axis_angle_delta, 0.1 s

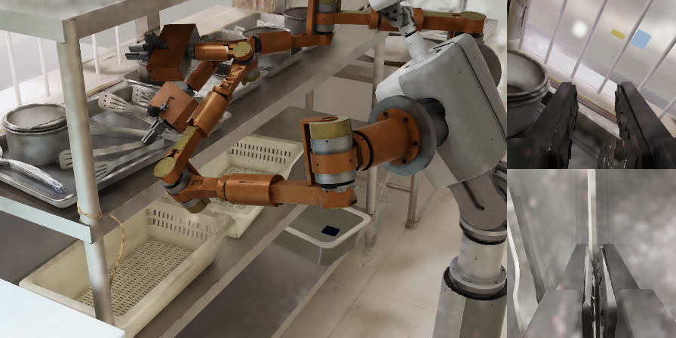R 800 285 31, 35 64 -69, 88 -48 0, 2. L 857 253 238, 96 28 -10, 29 -86 42, 16. Base. Camera -272 1499 771, 47 -75 -46, -85 -53 0

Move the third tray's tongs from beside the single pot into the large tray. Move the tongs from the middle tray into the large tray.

right position: -0.2 -0.1 -0.3; rotation: -0.97 0.21 0.14 0.7; gripper: 1.8
left position: 0.1 0.0 0.0; rotation: -0.74 -0.24 0.63 0.1; gripper: 2.8
base: 0.0 0.0 0.0
